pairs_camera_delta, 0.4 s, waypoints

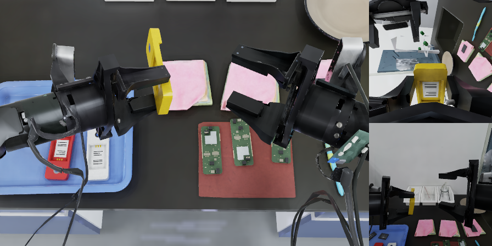R 69 -51 485, -87 -40 29, -2 -56 -83, 71. L -41 -45 543, 88 -28 39, -21 51 83, 48. Camera 854, -1 -38 -93

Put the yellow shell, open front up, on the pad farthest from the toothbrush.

R: position x=-5 y=-3 z=+0 rotation rx=-3.2 ry=-3.7 rz=+0.1 grip=+1 | L: position x=+26 y=+6 z=-48 rotation rx=-5.1 ry=+11.2 rz=+0.7 grip=-43
